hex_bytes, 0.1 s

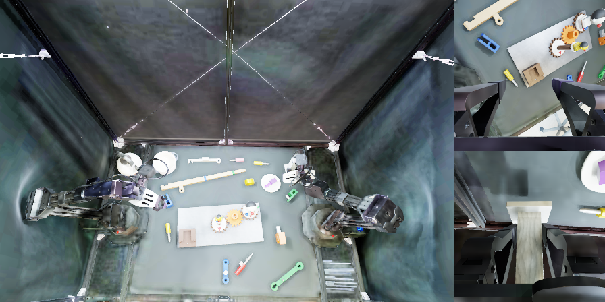R 349 1181 492, -7 70 71, -99 2 -11, 28. L -250 976 257, 39 92 6, 87 -35 -34, 60. Camera 1256, 2 90 45, 100 -2 0

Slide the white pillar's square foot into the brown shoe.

7369067C97497897DEFFF7FE8077FD800800800000
